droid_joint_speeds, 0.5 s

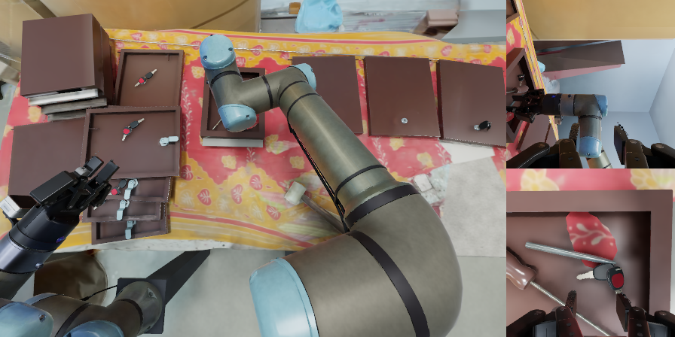R joints 110 -48 74 -117 -90 -68, 646 49 48, 1 0 -100, -100 1 0, 47. L joints 77 -121 135 -11 113 -89, 400 269 332, 81 -58 -3, 3 -2 100, 40. Camera 325 -34 730, 19 0 -98, 2 -100 0

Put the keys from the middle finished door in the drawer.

[0.00, -0.05, -0.04, 0.10, 0.00, 0.00, 0.47, 0.00, 0.00, 0.00, 0.00, 0.00, 0.00, 0.54]
